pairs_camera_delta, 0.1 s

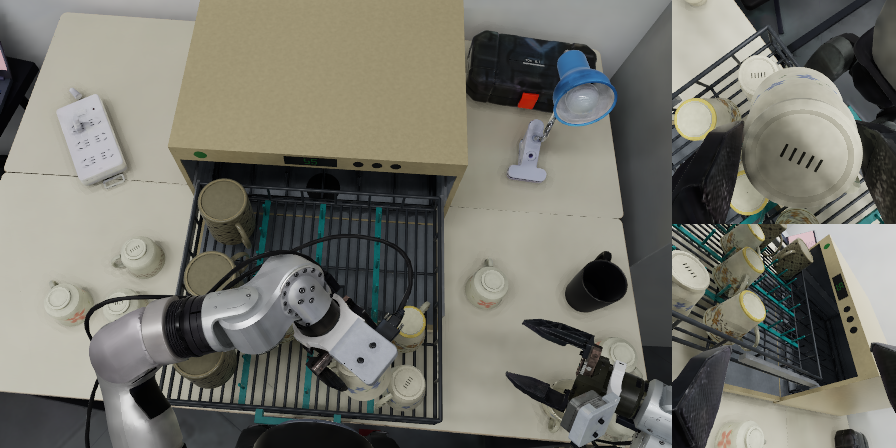R 234 160 690, -86 -31 41, 10 -88 -47, 80. L 28 171 677, 42 65 63, -66 70 -28, 59. Camera 958, 0 -40 -92

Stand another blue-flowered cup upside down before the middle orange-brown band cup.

R: position x=+19 y=+10 z=+22 rotation rx=-5.1 ry=+9.4 rz=-2.0 grip=+1 | L: position x=-12 y=+15 z=+38 rotation rx=+7.0 ry=-4.8 rz=+6.7 grip=-19
